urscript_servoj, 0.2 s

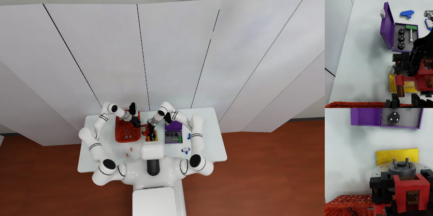R joints 75 97 -125 -67 84 77 144, 344 37 178, -2 35 -94, -100 -8 0, 54. L joints -55 -81 113 65 -91 -81 55, 400 108 189, 3 -45 -89, -100 -8 0, 30. Camera -178 -34 1420, 50 -3 -87, -7 -100 0
servoj([1.3154, 1.6937, -2.1749, -1.1744, 1.4615, 1.3442, 2.5145]) # right
rq_move(33) # right
servoj([-0.9635, -1.4139, 1.9797, 1.1379, -1.5821, -1.4054, 0.9649]) # left
rq_move(133) # left

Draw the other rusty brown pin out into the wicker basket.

rq_move(199) # right
servoj([-0.9576, -1.4530, 1.9993, 1.1218, -1.5576, -1.3721, 0.9725]) # left
rq_move(134) # left
